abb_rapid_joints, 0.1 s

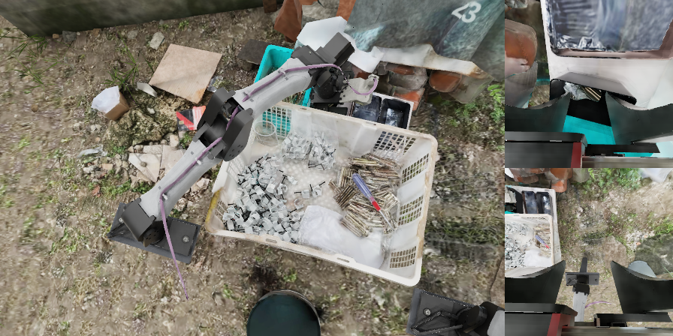R joints -11 85 111 -87 -6 -9, 276 -411 635, 49 1 -87, 0 -100 -1, 87. L joints -33 166 145 -52 19 53, 468 36 234, 5 -41 -91, -100 -4 -4, 68. Camera 53 6 1196, 18 19 -97, 27 -95 -13
T_ROB_R: MoveAbsJ [-11.2,85.1,110.6,-86.9,-6.0,-9.0], vmax, fine, tool0;
T_ROB_R: g_MoveTo 87.0;
T_ROB_L: MoveAbsJ [-32.8,165.9,144.6,-52.2,18.7,52.8], vmax, fine, tool0;
T_ROB_L: g_MoveTo 67.9;

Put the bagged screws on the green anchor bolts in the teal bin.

T_ROB_L: MoveAbsJ [-32.9,166.7,144.9,-51.8,18.5,52.8], vmax, fine, tool0;
T_ROB_L: g_MoveTo 68.5;
